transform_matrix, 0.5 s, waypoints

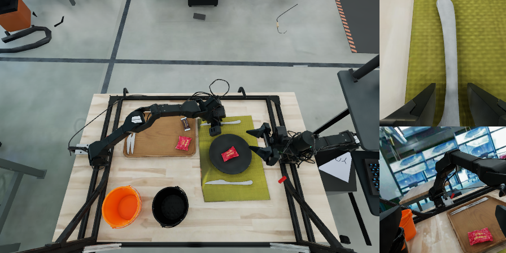R 15 -224 236, 16 98 15, 92 -10 -37, 80. L 205 -152 15, 3 -66 -75, -100 -4 -1, 26. Camera -254 5 919, 44 1 -90, -1 -100 -2
right matrix: 0.344 0.925 0.164 0.015 -0.194 -0.101 0.976 -0.224 0.919 -0.367 0.145 0.236; gripper: 0.080
left matrix: 0.024 -0.999 0.034 0.205 -0.753 -0.040 -0.656 -0.152 0.657 -0.010 -0.754 0.015; gripper: 0.026

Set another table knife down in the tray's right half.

right matrix: 0.343 0.925 0.163 0.015 -0.192 -0.101 0.976 -0.224 0.920 -0.366 0.143 0.235
left matrix: 0.027 -0.999 0.037 0.204 -0.753 -0.044 -0.657 -0.152 0.658 -0.010 -0.753 0.015; gripper: 0.000
